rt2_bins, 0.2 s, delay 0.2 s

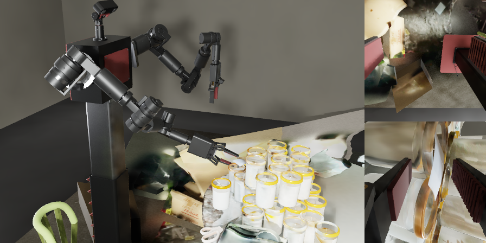R 602 6 122, 93 15 -34, 34 4 94, 45. L 369 463 252, -2 -2 -100, 4 -100 2, 86. Camera 981 -1740 959, -32 88 -34, 94 34 0

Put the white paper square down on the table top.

0 129 129 129 130 125 130 132 128 128 128 128 128 128 0
